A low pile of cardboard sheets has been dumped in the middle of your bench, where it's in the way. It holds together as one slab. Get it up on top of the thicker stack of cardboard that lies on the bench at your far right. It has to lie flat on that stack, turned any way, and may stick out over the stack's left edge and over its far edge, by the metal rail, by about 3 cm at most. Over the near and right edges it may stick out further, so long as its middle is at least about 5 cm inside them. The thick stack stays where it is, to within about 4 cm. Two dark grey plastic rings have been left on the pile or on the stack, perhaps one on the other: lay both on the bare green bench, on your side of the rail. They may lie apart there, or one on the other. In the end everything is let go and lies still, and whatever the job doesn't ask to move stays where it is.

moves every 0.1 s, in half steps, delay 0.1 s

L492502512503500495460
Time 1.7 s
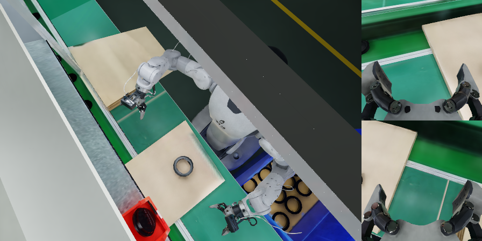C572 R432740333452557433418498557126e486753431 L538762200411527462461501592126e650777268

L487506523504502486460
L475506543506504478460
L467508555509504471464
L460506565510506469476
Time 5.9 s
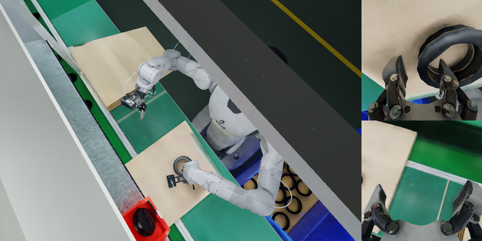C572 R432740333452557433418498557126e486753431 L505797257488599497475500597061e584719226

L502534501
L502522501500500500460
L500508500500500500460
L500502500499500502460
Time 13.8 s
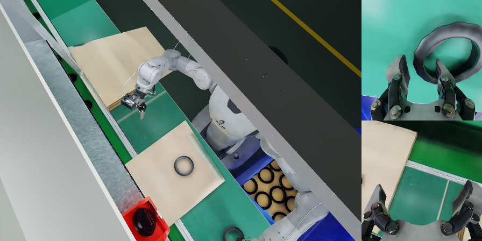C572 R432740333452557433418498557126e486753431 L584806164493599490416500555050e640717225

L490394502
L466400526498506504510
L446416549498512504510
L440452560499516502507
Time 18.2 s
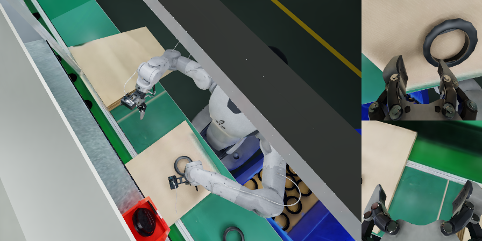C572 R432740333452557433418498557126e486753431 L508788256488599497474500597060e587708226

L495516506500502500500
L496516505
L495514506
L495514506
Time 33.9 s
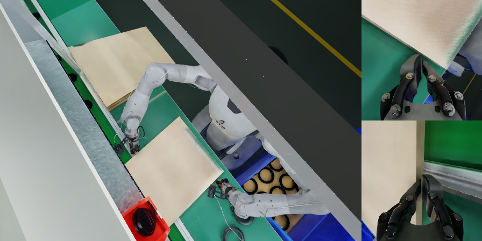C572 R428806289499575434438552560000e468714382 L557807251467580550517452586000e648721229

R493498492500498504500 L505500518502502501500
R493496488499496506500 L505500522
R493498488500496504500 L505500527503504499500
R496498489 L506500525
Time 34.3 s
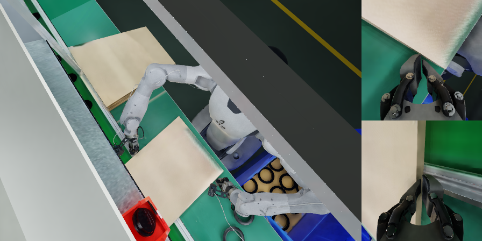C572 R426805288498575434436550559000e468713380 L558806253467580550517453587000e649721230

R498498490499496502500 L506500529504506500500
R500500500500500500500 L500500500500500500500
R500500500 L500500500
hold
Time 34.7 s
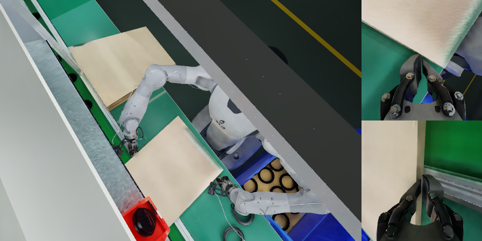C572 R425805287498575434435549559000e468714379 L558806254467580551518453586000e649721230

hold
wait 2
R486498498 L513498486
R469496496 L526496473
R454498485505502509500 L544498459497506501500
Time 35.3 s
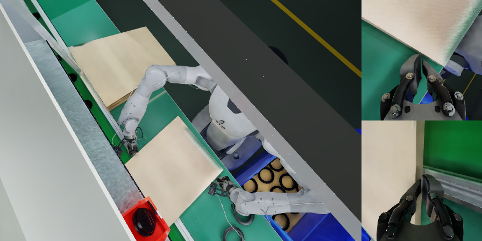C572 R424805287498575434436550559000e468715377 L559806253468580551518452586000e650720231

R449500476508504517500 L556498456497512501500
R465500477508502515500 L547500462498510499500
R459502474511506519500 L545502479496516500500
R451504468514508522500 L550502493493526501500
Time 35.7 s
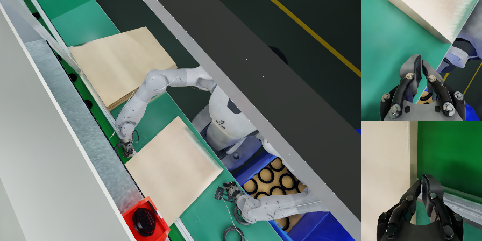C572 R415805283489578438433541563000e469717371 L569806247472580553526454585000e654718233

R467502476508504515500 L535500497496518500500
R469504481507504512500e514508456 L526500501498516499500
R465504481510506516500e516510452 L530502503497520501500
R466502477512504517500 L529502500496518500500
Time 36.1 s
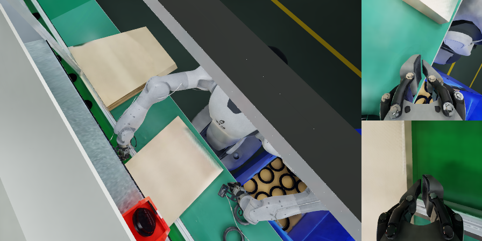C572 R409806278479580444433529568000e471719362 L577806247480582554539456581000e656718234

R474502485507502512500 L522500501497512501500
R487502494504500506500 L520500500497510501500
R495502502 L518500500498510499500
R496500503 L517500501498510499500
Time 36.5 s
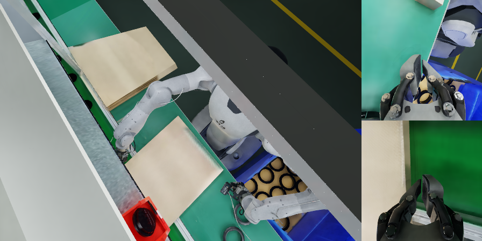C572 R405806275473581448432522570000e473721357 L582806247485583554547458578000e657717235

L513502500497510501500
L513500502499508502500
L513500502500506500500
Re506494487 L513500500498506499500
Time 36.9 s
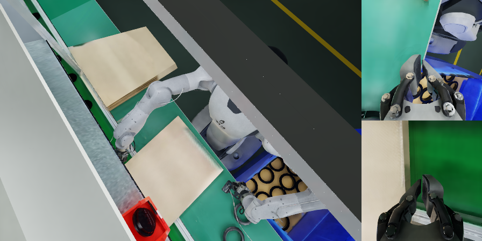C572 R405806275473581448432522570000e473721357 L584806248488583554552459575000e658717236

Re506494487 L511502501498506499500
R496498500 L504500500
R496496498
R500496496
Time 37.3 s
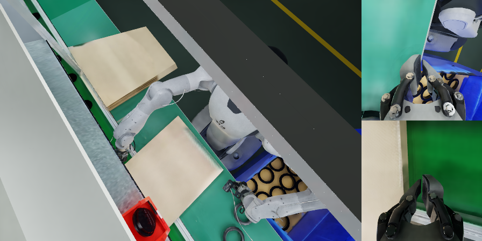C572 R404806276473581449432521570000e473720355 L586807248490584554554459574000e658717236

hold
hold
hold
hold
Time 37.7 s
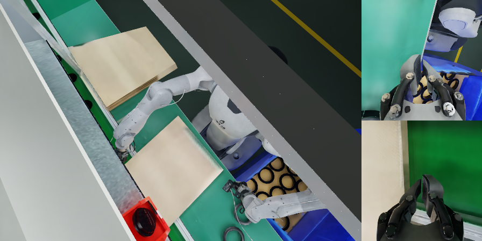C572 R405806275473581448432521570000e473720355 L586806248490584554554459574000e658717236

R505500494
R512500488
R511500492
R509498491
R508496488
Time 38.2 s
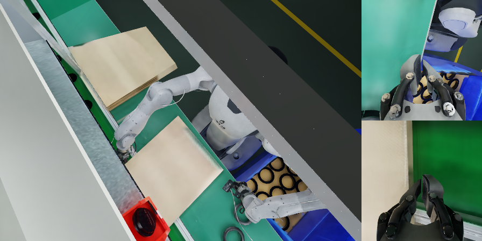C572 R406806274473581448431521570000e474719355 L586806248490584554554459574000e658717236

R512494484
R512494484497498501500
R512494484
R514496484499498502500
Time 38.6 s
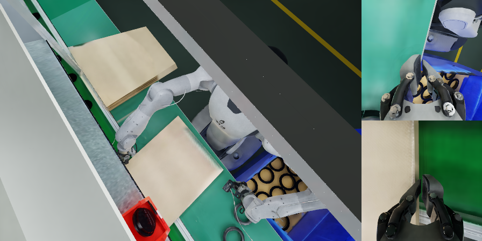C572 R408805272472581448431521569000e474719354 L586806248490584554554459574000e658717236

R518496480498498504500e509488486
R522498477497496501500
R522502482
R523504480498494499500
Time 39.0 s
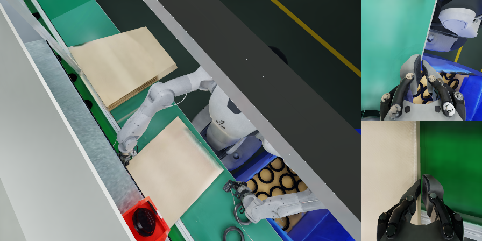C572 R409804269470579447431520569000e475717352 L586806248490584554554459574000e658717236

R527504475
R530506474497494501500
R530508474
R529510481
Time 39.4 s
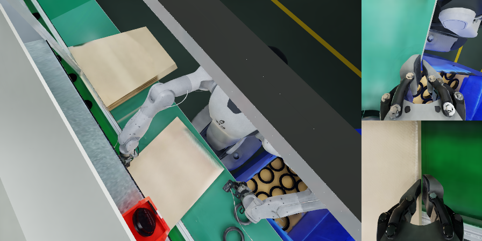C572 R410803266469578445429520568000e476716351 L586806248490584554554459574000e658717236

R530510479499494497500
R533510476499494497500
R537510473499494497500e514496480
R500500500500500500500
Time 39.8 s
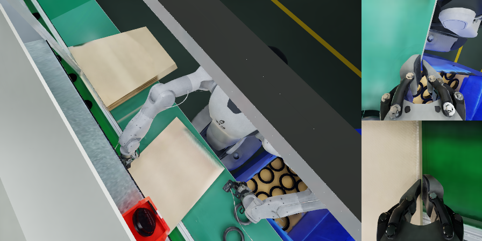C572 R411802264469577444429520567000e477716350 L586806248490584554554459574000e658717236

R500500500
R499502506
hold
hold
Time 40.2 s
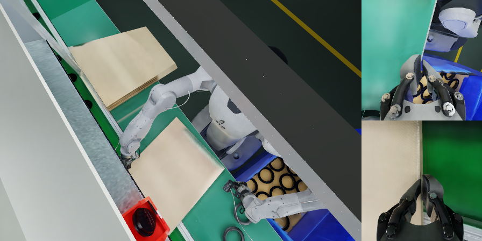C572 R411802264469577444428519567000e478715349 L586806248490584554554459574000e658717236

hold
hold
R498492504
R496482505
R490472506
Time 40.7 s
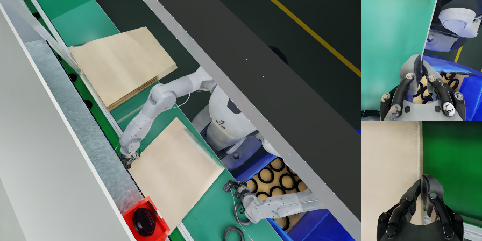C572 R412801264469577444428519567000e478715349 L586806248490584554554459574000e658717236

R490468506
R500480496499500497540
R510492485500500496540
R516500476502500496540
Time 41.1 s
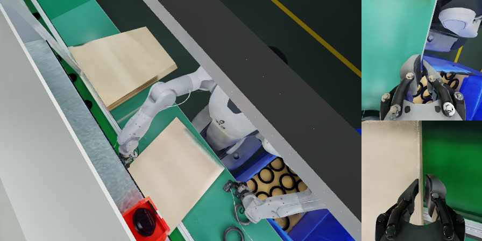C572 R411797264470577445429520567018e478713350 L586806248490584554554459574000e658717236

R519500474502498496540
R519500474502498496540
R516500475502498496540
R519502474503498495540
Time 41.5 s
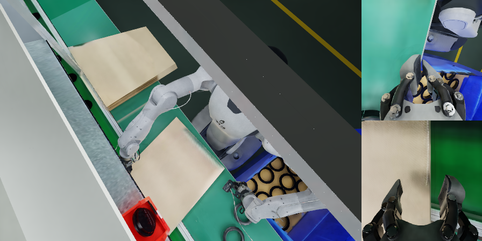C572 R414797260472579446429521567077e479715347 L586806248490584554554459574000e658717236

R517504473503498495540
R516512475502498496528
R514518480501500498513
R510518487
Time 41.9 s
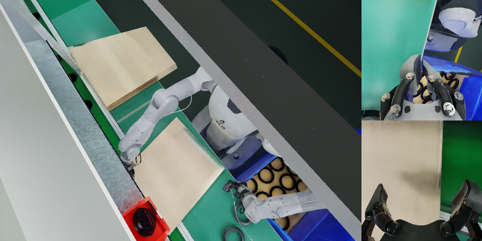C572 R417799256475581447429522567124e480718344 L586806248490584554554459574000e658717236

R507514490
R503514493
R503514495
R503512495
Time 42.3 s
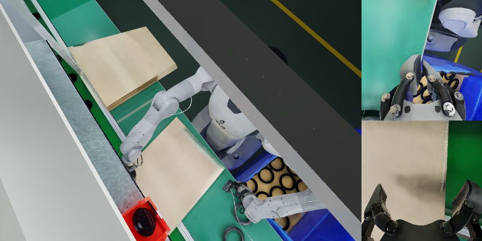C572 R419802254475581447429522567125e481721343 L586806248490584554554459574000e658717236

R503510495
R503510495
R503508495
R502504496
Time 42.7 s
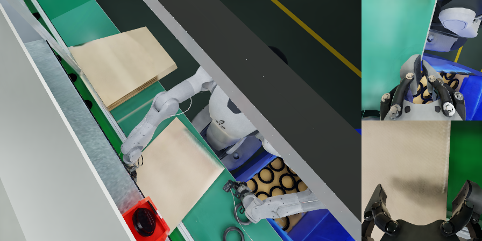C572 R419805254475581447429522567125e481723342 L586806248490584554554459574000e658717236

R502500496
Re506500492
Re506500492
hold
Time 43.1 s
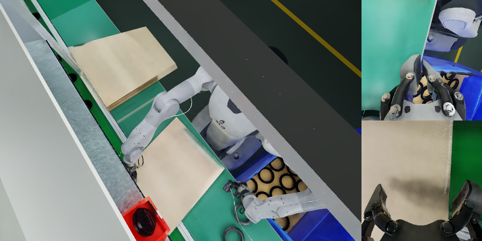C572 R419805254476581447429523567125e482723342 L586806248490584554554459574000e658717236

hold
R500498496
hold
hold
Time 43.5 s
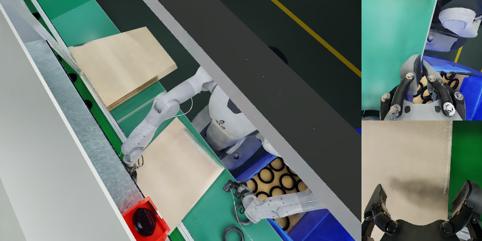C572 R419805254475581447429522567125e482723341 L586806248490584554554459574000e658717236

hold
hold
R506500496
R511500492
R512498488
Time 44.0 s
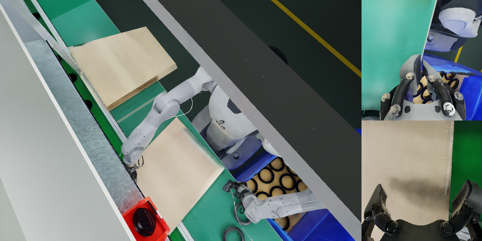C572 R420805253475581447429522567125e482723341 L586806248490584554554459574000e658717236

R510496487
R513494486
R517490482497496501500
R520490481
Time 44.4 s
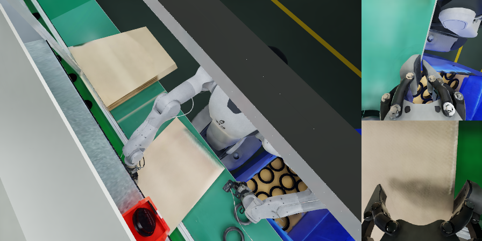C572 R421805252475581447429521567126e483723340 L586806248490584554554459574000e658717236

R520492481
R522494477497496501500
R525496476
R523498480496496498500
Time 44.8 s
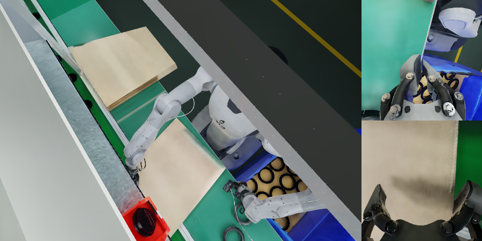C572 R423804249474580446428521566127e484721339 L586806248490584554554459574000e658717236

R525498481
R525498479496496498500
R530500474496494500500
R531502477496494500500
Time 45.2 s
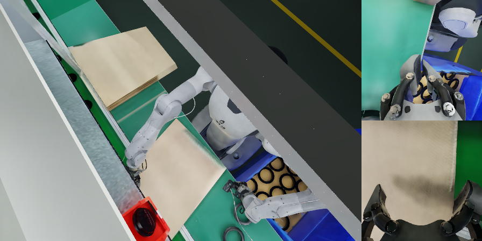C572 R425803247474579445427521565127e485721338 L586806248490584554554459574000e658717236

R529502481
R531504481e513498486
R533504478499496497500e516498485
R530504479500494500500
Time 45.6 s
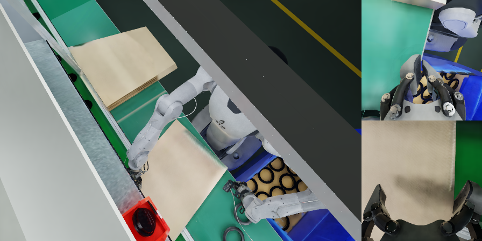C572 R427802244474578443426522563127e486720337 L586806248490584554554459574000e658717236

R527502480498494499500
R523502484
R524502482496496498500
R527502480
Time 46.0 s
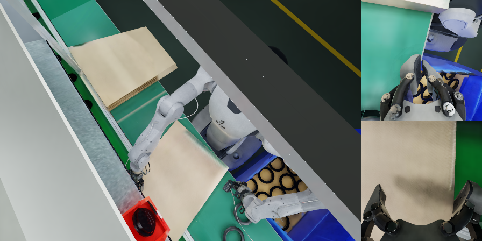C572 R430802242475578442424521562127e487720336 L586806248490584554554459574000e658717236

R531502477498494499500
R531500477498494499500
R524500482
R524500482496496498500
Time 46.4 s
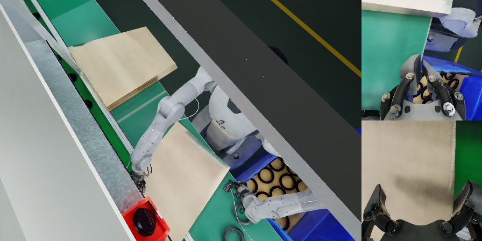C572 R433802239475577441423521560127e488720335 L586806248490584554554459574000e658717236

R525500481
R528500478496496500500
R529500476
R523502484
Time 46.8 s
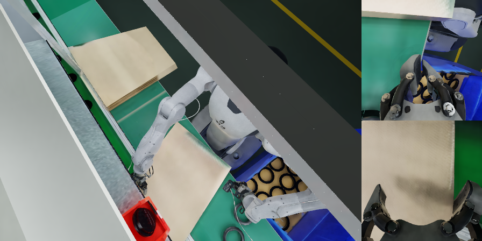C572 R435802236475575439422522559127e489720334 L586806248490584554554459574000e658717236

R523500484498496499500
R524500482
R528500478498494499500
R528500478498494499500
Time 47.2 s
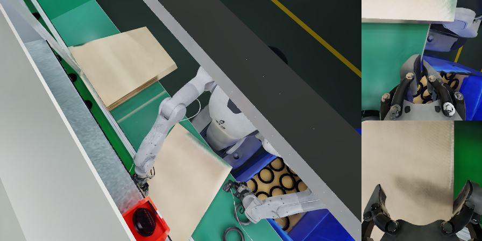C572 R437801234475575439421521558127e490720333 L586806248490584554554459574000e658717236

R521500483
R524500482496496498500
R525500481
R530502479497496501500
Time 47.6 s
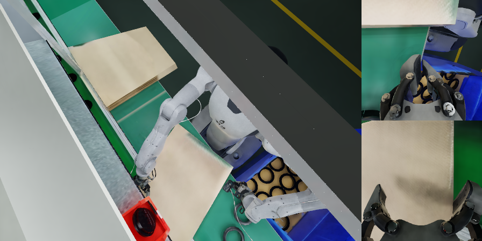C572 R439801232476574437420521556127e491720332 L586806248490584554554459574000e658717236

R530502479
R525502485498496499500
R522500486
R524500482496496498500
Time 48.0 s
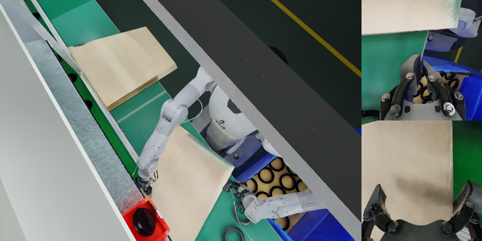C572 R442801230475573436419521555127e492721331 L586806248490584554554459574000e658717236

R525500481496494498500
R524502482
R522502486
R522502486
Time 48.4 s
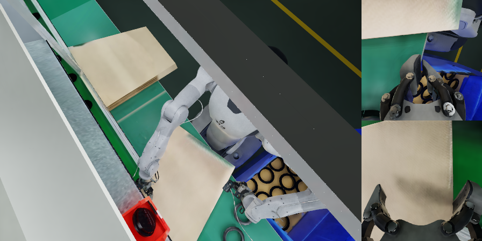C572 R443800227476572435418521553127e493721331 L586806248490584554554459574000e658717236

R522502486498496499500
R520502490
R517504492
R516504494
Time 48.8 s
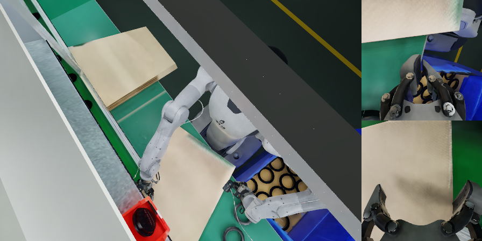C572 R444800226476571434418521553127e493721330 L586806248490584554554459574000e658717236

R516504494
R516504494
R516504494
R516504494
R516504494
R516504494
R516484503 L496490500500494496500
R516462512 L492480498499486493500
R510446529494500499460 L486472496499482493500
R500440547489502504460 L486468496498480490500
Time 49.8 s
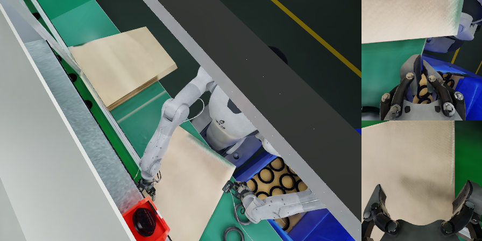C572 R447796228478571433417522551121e493715332 L585804248490584553547457577000e659716237

R502446556492502503460 L485468495498480490500
R507456561488504503474 L484470497497480492500
R509466566482504505486e482436562 L486472498498480490500
R511476574482504505495e480446566 L487472500498480490500
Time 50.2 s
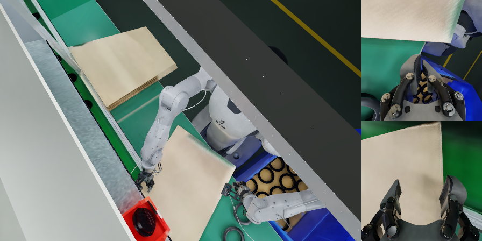C572 R447786238474564427417524551073e492699340 L582798247489585551531454583000e660715238

R511484547488502501500 L490482498498488495500
R511484547488502501500 L491486500498486495540
R508476559482504505500 L489488504500480491540
R509476575481504507500 L488486507500480491540
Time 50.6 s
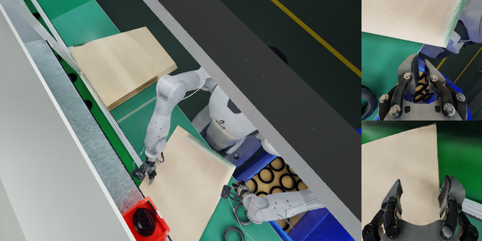C572 R449782249471554421418528550071e489691350 L581795247488586549517453587018e660715238

R509486551489502504500 L491492505499488493540
R507486550488502501500 L493496506499488493540
R508476559482502505500 L491498509500482491540
R507478574482506505500 L490498513498480490540
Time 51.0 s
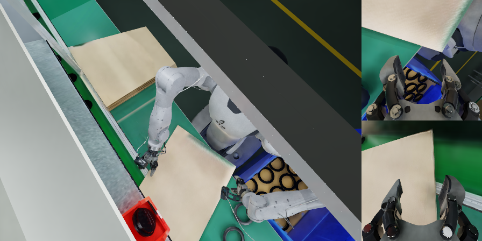C572 R451777260468544416417530548071e488686357 L579794248487587547503453588076e660715238

R507486550488504503500 L491498509498488495540
R508484548488502503500e487494542 L490498511500488496530
R508476559482502505500e482496551 L490500511500482491515
R507478574482506505500 L490500513501480489505
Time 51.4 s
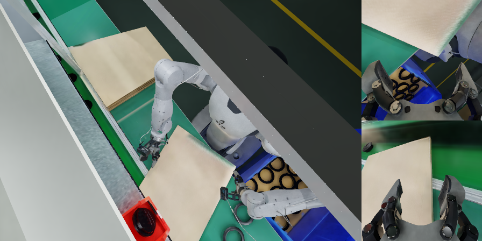C572 R452773271465533412417533546071e486684365 L578794250487588545489454588123e660715238

R507488550488504501500 L491500509501488494500
R508486548488504501500 L491500509498488495500
R508476559482504505500 L490500511497482492500
R510478573480504504500 L489500515500480491500
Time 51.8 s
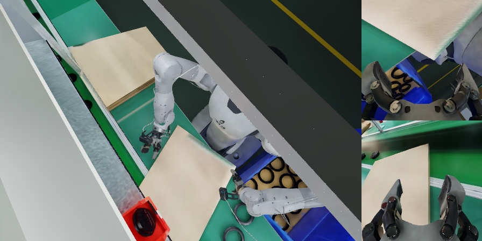C572 R454769282461522410417535544071e484683372 L576794252487589543476455586126e659715237

R506486549488504503500e487508542 L491500509501486494500
R506486549488504503500e486510544 L491500509499488493500
R508474559482504505500 L490500511500482491500
R508478572482506505500 L489500515500480491500
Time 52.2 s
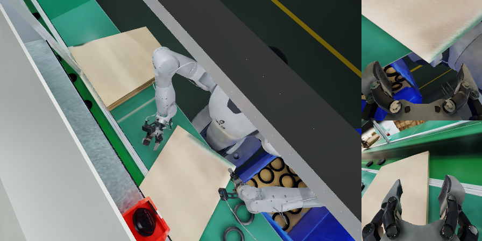C572 R456765293459510409417537541071e482685381 L575795254488590541462457582126e659716237

R506486549488504503500 L491500509498488495500
R506488549488504503500e484524566 L491500509498488495500
R509478560482504505500e483534592 L490500511500482491500
R505476573479506503500 L489500515501480489500
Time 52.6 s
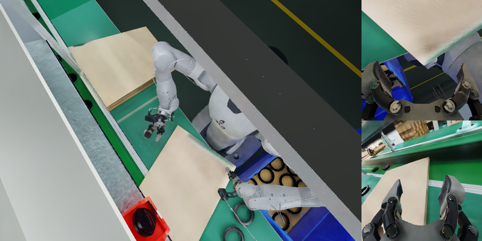C572 R457761304458499409416538539071e479688391 L574795256488591540450460577126e657716236

R504484548486504502500 L491500509498488495500
R511488547485504499500e498538579 L491500509498488495500
R524480556478502500500e499554601 L490500511500480491500
R522482570476506500500 L490500513501478489500
